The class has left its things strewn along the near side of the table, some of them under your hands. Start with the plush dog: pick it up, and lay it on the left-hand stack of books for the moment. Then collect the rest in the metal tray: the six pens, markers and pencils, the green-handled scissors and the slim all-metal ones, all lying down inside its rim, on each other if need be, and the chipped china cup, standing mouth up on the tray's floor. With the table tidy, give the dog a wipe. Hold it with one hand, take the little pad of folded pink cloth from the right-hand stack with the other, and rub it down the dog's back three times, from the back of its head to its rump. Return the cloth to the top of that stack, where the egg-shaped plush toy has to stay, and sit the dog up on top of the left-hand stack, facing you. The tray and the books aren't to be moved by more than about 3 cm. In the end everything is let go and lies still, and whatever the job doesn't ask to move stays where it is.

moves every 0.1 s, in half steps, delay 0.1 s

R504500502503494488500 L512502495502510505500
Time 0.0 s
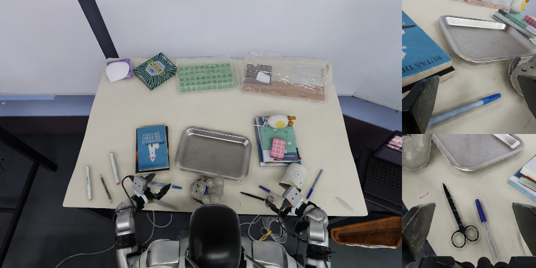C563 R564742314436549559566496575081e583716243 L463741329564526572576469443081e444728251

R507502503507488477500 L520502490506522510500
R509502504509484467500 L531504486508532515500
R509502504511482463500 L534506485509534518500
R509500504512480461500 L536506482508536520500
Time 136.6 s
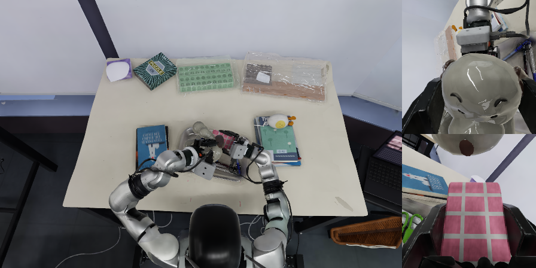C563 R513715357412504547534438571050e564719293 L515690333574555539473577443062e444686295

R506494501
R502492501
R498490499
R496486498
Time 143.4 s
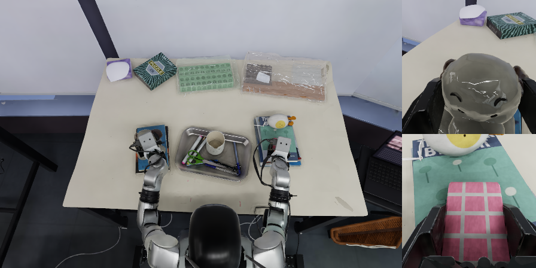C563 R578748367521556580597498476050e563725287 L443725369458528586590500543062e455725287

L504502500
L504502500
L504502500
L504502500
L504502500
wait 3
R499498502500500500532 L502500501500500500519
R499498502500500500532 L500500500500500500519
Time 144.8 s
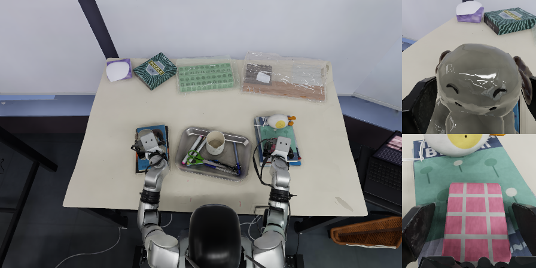C563 R577747367521556580597497477080e563725287 L445727368460530586591502542080e455726286

R492438467507500499500 L523452444
R493430470512500499500 L524436445507498499500
R498432481515502496500 L512426466
R501438489518502495500 L502424483
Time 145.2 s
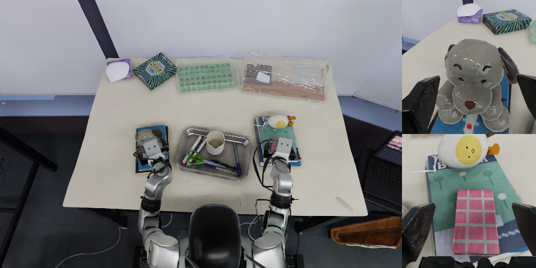C563 R575735362521550584597497477080e563726285 L450719359460529587591501542080e456727286

R503452495515502496500 L493434497
R501458498514500498500 L491448496
R504478497507500499500 L492470498
R503490499 L492482498
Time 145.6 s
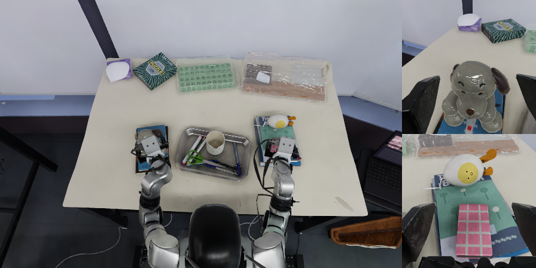C563 R575727362522543588597497477080e563726285 L450710358460529587591501541080e456724290

R503498499 L494490499
L493492501
L493490501
L493490501
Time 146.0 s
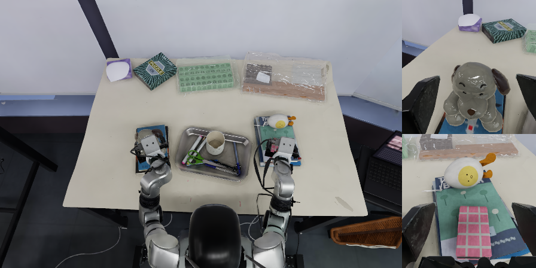C563 R575727362522542588597497477080e563726285 L450710358460529587591502542080e457724290

L493490501
L493490501
L493490501
L493490501
L493490501
L496492500
L496496500
hold
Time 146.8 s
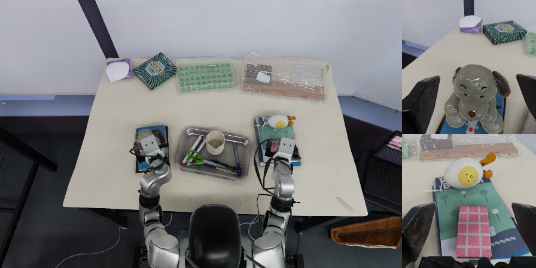C563 R576727362522542588597497477080e563726285 L449709358459528587591501542080e456724290

hold
hold
hold
hold
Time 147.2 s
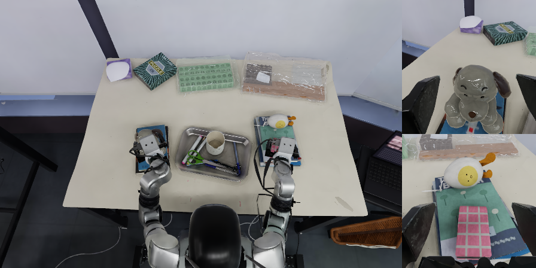C563 R576727362522542588597497477080e563726285 L449709358459528587590501543080e456724290

hold
hold
hold
hold
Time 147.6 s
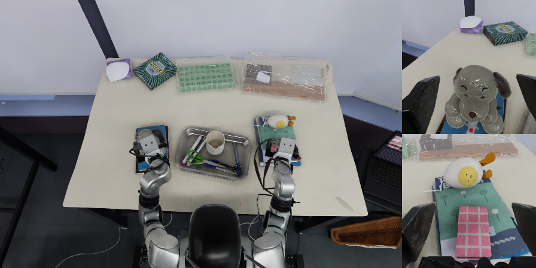C563 R576727362522542588597497477080e563726285 L449709358459528587590501543080e456724290

hold
hold
hold
hold
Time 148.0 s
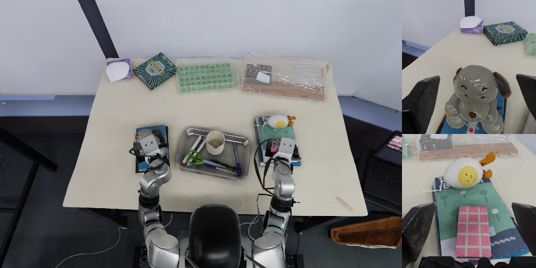C563 R576727362522542588597497477080e563726285 L449709358459528587590501543080e456724290

done
